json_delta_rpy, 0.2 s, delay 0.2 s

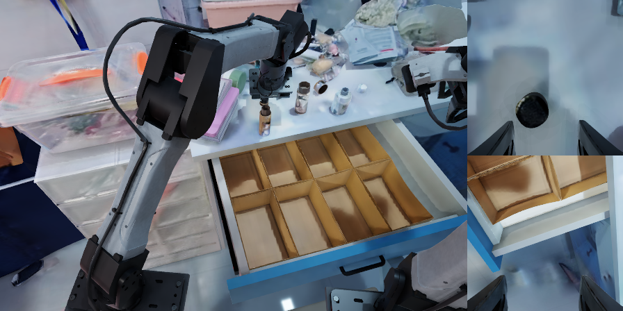R 320 -326 190, 14 -6 -99, 99 4 14, 51. L 497 -10 39, 38 3 -92, 10 -100 1, 45. Camera -89 2 567, 59 9 -80, 10 -99 -5

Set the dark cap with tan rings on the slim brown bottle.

{"right": {"grip": 0.51}, "left": {"position": {"x": 2.0, "y": 0.3, "z": -4.7}, "grip": 0.45}}
